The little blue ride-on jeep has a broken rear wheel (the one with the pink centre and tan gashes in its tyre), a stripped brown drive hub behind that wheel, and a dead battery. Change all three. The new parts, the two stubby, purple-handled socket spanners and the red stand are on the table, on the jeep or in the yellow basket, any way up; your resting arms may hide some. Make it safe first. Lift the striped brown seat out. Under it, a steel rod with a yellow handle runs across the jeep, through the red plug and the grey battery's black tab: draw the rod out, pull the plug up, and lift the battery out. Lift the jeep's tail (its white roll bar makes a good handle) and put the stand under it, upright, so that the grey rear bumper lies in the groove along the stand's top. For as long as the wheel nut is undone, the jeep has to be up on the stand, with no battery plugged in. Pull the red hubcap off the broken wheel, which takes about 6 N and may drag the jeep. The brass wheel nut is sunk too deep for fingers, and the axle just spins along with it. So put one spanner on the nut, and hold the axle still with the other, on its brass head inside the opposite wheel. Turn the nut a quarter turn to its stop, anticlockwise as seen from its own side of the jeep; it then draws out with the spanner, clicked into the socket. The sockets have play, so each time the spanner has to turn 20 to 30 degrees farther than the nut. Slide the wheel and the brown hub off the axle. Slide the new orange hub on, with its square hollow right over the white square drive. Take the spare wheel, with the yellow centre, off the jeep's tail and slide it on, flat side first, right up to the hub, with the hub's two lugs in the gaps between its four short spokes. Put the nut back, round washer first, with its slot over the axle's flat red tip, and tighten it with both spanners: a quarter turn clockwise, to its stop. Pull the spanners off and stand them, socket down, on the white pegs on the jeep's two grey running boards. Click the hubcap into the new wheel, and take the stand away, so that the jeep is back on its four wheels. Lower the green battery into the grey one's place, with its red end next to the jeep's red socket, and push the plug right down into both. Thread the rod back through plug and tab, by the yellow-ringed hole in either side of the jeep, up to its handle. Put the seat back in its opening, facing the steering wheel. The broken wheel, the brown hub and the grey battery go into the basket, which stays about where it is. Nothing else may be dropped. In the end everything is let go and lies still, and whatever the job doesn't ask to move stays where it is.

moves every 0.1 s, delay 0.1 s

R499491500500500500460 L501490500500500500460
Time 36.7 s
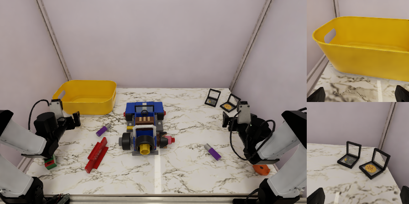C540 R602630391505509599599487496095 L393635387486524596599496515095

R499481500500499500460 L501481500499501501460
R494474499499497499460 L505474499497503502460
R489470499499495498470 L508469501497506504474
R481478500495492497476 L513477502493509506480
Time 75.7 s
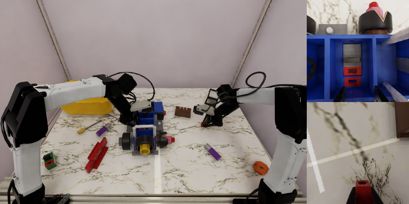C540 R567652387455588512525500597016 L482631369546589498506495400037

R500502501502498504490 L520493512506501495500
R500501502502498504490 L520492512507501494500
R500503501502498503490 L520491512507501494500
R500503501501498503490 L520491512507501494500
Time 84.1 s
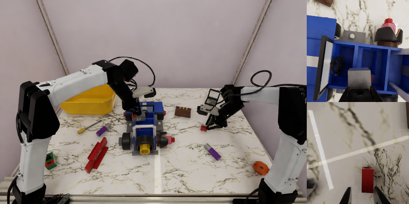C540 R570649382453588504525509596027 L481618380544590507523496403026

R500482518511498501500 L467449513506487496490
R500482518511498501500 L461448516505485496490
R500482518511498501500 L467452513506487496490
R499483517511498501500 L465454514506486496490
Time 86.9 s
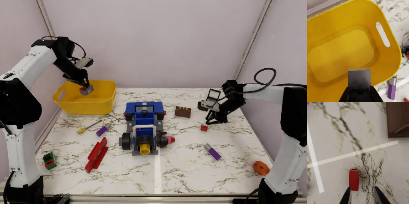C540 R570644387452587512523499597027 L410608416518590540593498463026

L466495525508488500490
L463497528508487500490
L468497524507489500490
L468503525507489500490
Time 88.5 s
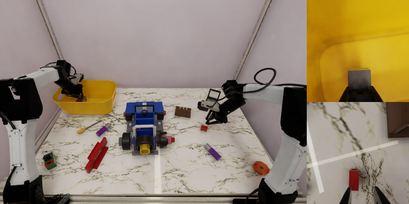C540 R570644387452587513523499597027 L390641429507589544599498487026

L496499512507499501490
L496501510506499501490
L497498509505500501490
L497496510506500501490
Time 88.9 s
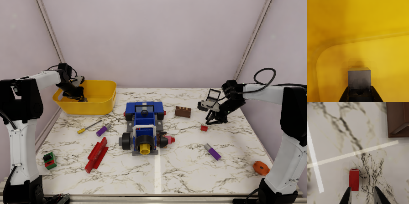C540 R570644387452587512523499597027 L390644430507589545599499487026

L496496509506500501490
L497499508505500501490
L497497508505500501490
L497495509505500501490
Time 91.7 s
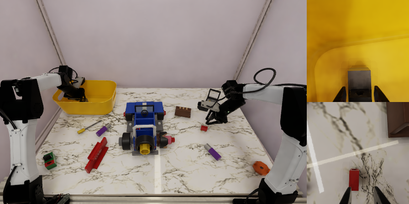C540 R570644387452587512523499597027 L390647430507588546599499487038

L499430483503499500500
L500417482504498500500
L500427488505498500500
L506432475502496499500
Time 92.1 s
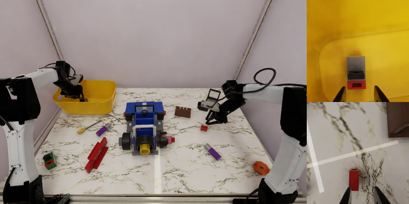C540 R570644387452587512523499597027 L390636426507589545599498488038

L512440460498495497500
L516448450495494497500
L519453447495494497500
L522462447494495497500
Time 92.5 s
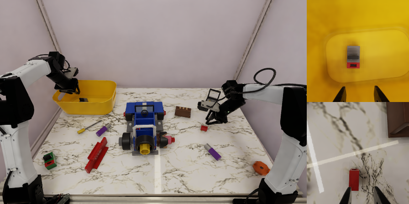C540 R570644387452587512523499597027 L393621416507590543600495493038

L517474459495496498500
L515480459494496498500
L515483457494496499500
L518481450494496499500
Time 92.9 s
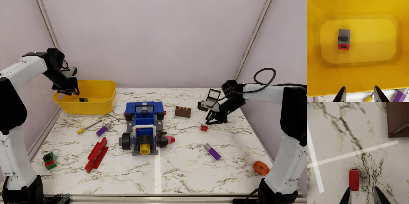C540 R570644387452587512523499597027 L398618405508593537600492497038

L515479459497497499500
L515478459497497499500
L514482458497497499500
L517488451494497499500
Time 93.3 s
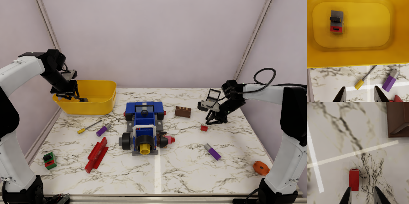C540 R570644387452587512523499597027 L402615396508594533600491500038

L515488459496498500500
L514488459496498500500
L514491458496498500500
L516495451494498500500
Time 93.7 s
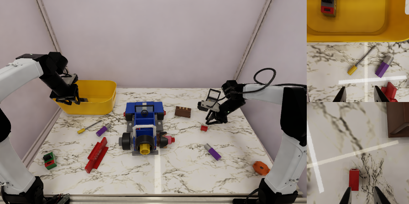C540 R570644387452587512523499597027 L408615385509595528599490501038

L513493459496499500500
L513493460496499501500
L512496459496499501500
L515500452494500502500
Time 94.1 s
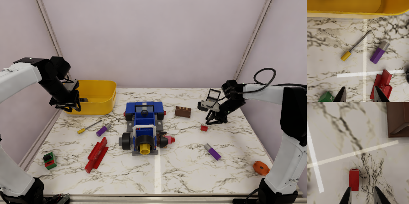C540 R570644387452587512523499597027 L413616373509597522599490502038

L511498460495500501500
L510499461496500502500
L510502460496501502500
L513507452494502503500
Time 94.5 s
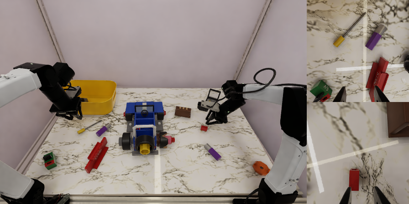C540 R570644387452587512523499597027 L418618362509598517600491501038

L510502462496502502500
L508503463496502502500
L508507463496503503500
L511513456494505504500
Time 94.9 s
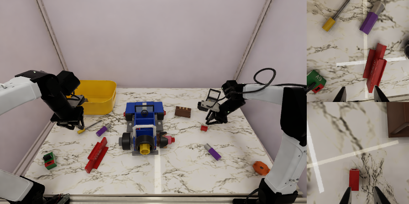C540 R570644387452587512523499597027 L423622351508599512600492497038

L508508464496504503500
L507509467497504503500
L506512466497505504500
L509518461496508505500
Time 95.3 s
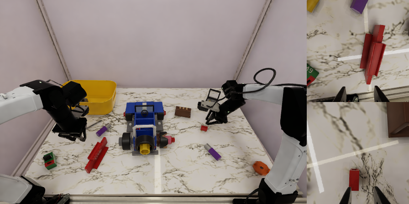C540 R570644387452587512523499597027 L427627340506600506599494490037

L511520463497508505500
L509520469498507504500
L508517476499506504500
L504510486501503502500
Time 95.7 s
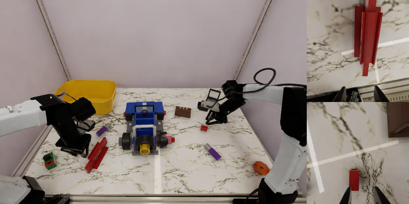C540 R570644387452587512523499597027 L431635329501600499598499480037

L503508491502502501500
L501508493502501501500
L500509492501502502500
L501508494
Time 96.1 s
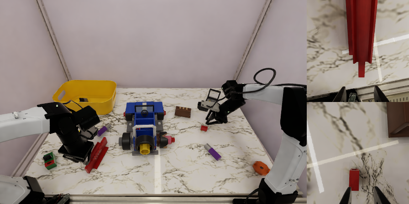C540 R570644387452587512523499597027 L432639326500600498597500477037

L500504496
L499504498
L498505498
L497506499501501501500
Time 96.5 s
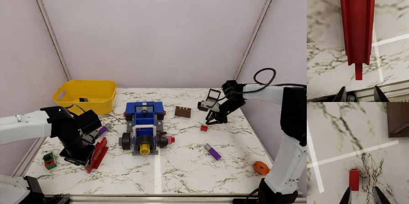C540 R570644387452587512523499597027 L433641325500600499597500477037

L497506498
L498504499
L498503499
L498501499
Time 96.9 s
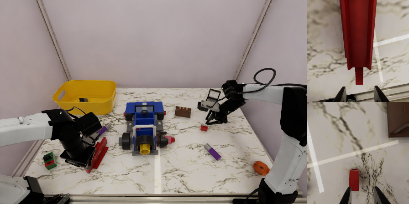C540 R570644387452587512523499597027 L433644325500600499597499477037

L498500499
L497499499
L497499498
L496499498
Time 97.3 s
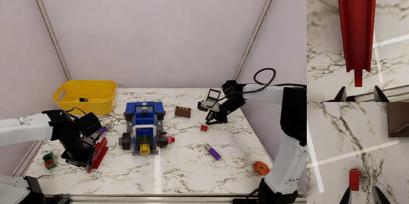C540 R570644387452587512523499597027 L433644325501600500597499477037

L496499498
L496499498
L496499498
L496499497
L496499497
L497499497
L497499497
L497499497
L497499497
L496499497
L497499498
L497499498
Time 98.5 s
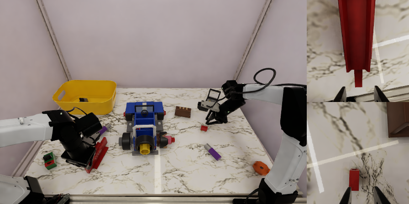C540 R570644387452587512523499597027 L433644325500600500597500476037

L498499499
L498506499
L498513499
L498518499
L501518501
L504512504
L505510505502501497500
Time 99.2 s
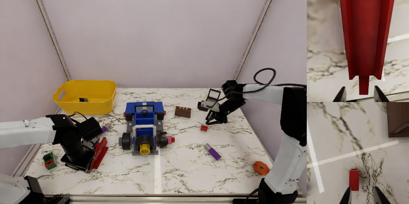C540 R570644387452587512523499597027 L431649323498600498597502476037

L504509505502501498500
L503510504
L503509504
L503509504
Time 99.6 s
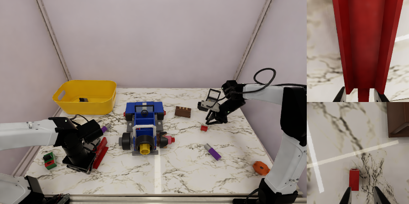C540 R570644387452587512523499597027 L432652324498600498597501476037

L503507503
L503506503
L503504503
L502503503
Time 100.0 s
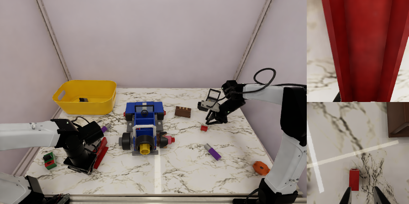C540 R570644387452587512523499597027 L432654324499600499597501476037

L502502502
L502501502
L501501502
L501501502
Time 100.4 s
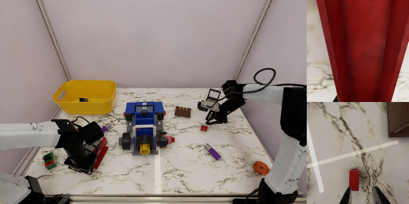C540 R570644387452587512523499597027 L432654324499600499597501476037

L501501501
L501501501
hold
L501501502
L501501502
L501501501
hold
L501500501500500499462
L501500501500500499462
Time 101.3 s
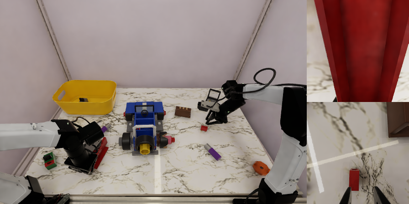C540 R570644387452587512523499597027 L432654324499600499597501476020

L501500501500500499480
L501500501500500499490
L501500501500500499489
L501500501500500499489
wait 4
R488493495501499503507 L499491500500501500490
R475486489503498505507 L498482498500502500490
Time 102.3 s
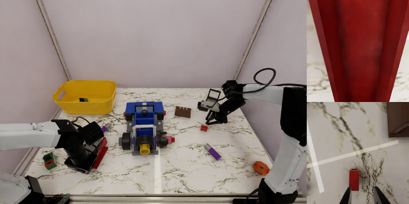C540 R570644387452587512523499597029 L432654324499600499597501476011

R465480484504497507505 L497474497
R467476488506498507500 L499474499
R465468491507498509500 L497472497502505498490
R465467492507499511500 L493474493502509497490
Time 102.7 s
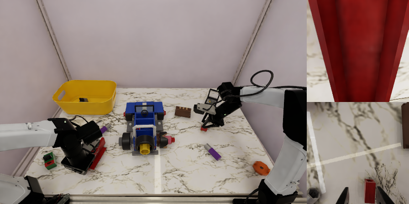C540 R562642382449585511520499598033 L430651322498600498597502474011

R459467487506498512500 L488473489502512498490
R466472489505498510500 L490477491502509498490
R465470489505498511500 L489482488501511499490
R464469490505498512500 L488485485500514500490
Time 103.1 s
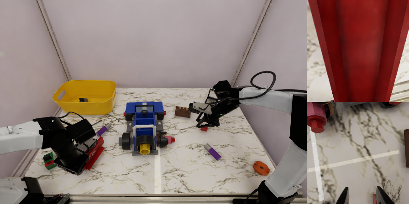C540 R553637378444582513517497598034 L427646319499600499594500465011

R458467486504497513500 L486486480500517500490
R465470489504497511500 L488489484500513500490
R465469489504497512500 L491492483499515501490
R464469488503497513500 L495493484499516501490
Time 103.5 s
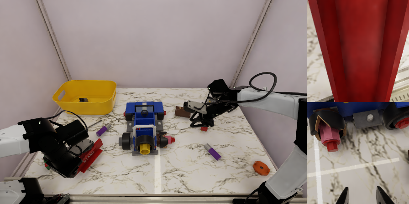C540 R544632374438578512514496599034 L424643315500600500589500454011

R458466484503495514500 L498493483499519501490
R465470487503496512500 L498493487500514500490
R465469487503496513500 L502494490500514500490
R463468488503496513500 L505495492500515500490
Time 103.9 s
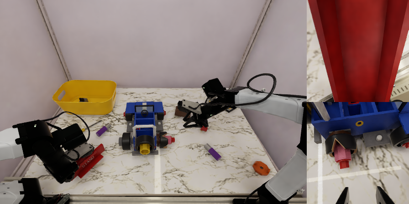C540 R534628370432573509510497599034 L424642312499600499581500441011

R456466484502494514500 L508495492500518500490
R464469487502495513500 L507495494500514500490
R463467488502495514500 L510495496500515500490
R461465490503495514500 L515495498501516499490
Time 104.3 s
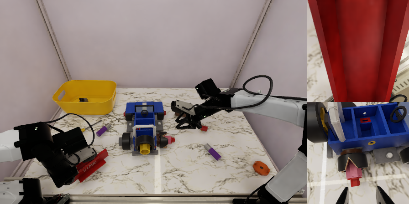C540 R526625365427569505506499600034 L425642310499600499572500431011

R456464487503494515500 L519494499501518499490
R450464486502492516500 L527493502502521497490
R449464488501492517500 L535492506502523495490
R458467494502494515500 L534491508503519494490
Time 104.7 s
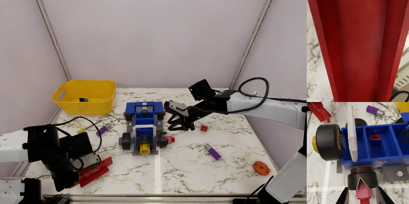C540 R514620359421561499499500600034 L428643308494600496557500418011

R460474496501495513500 L539492511503521493490
R461478497501496512500 L543492511503523493490
R463482499501497510500 L552494514503527494490
R466484500502497509500 L558495516503529493490
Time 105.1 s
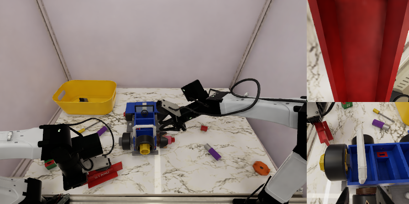C540 R505620357418557495495502600034 L437644310493600496539499408011

R474483502503498508500 L560496518503528492490
R480481504504499508500 L560496519503526492490
R484480504504499507500 L548494516503520492490
R487480504504499507500 L548494516503516493490
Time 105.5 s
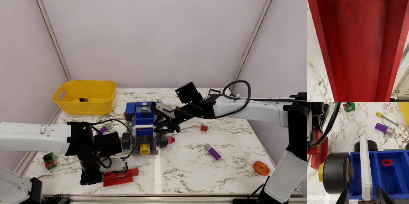C540 R501620356417555494494502600034 L451646314494600497517498401011

R488481504503499506500 L548495517503512494490
R488482504503499506500 L544494515503509495490
R488482503503499506500 L545496516503506494490
R489482503503499506500 L540494514502504494490
